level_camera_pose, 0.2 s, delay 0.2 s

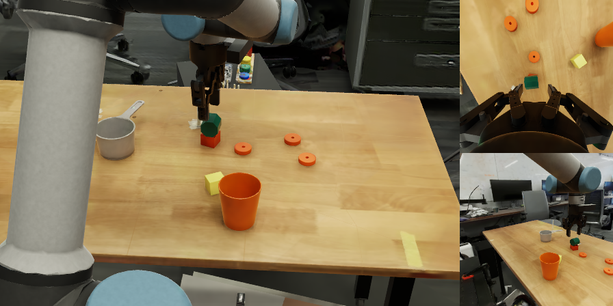R -40 657 1103, 0 100 -1, -32 -1 -95, 58. Camera 757, 0 58 82, 100 0 0
R490664526500600499468499405058

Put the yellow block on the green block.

R491663525500600499467499406058
